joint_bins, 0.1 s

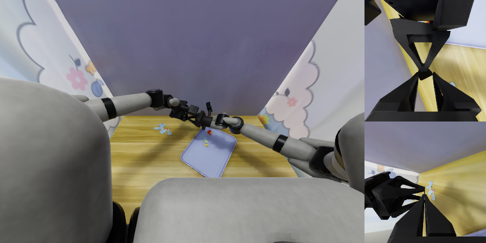R joints -23 42 -47 -103 103 17 -5, 524 26 107, 48 84 -26, 20 -39 -90, 1. L joints -52 45 -63 -103 -9 13 -51, 528 50 109, 20 -40 -90, -85 38 -36, 32. Torso joints 579. Base. Camera 64 61 560, 69 1 -72, 0 -100 -1

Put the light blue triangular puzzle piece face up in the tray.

128 128 128 129 128 128 129 0 128 128 128 128 128 128 128 79 128 128 128 128
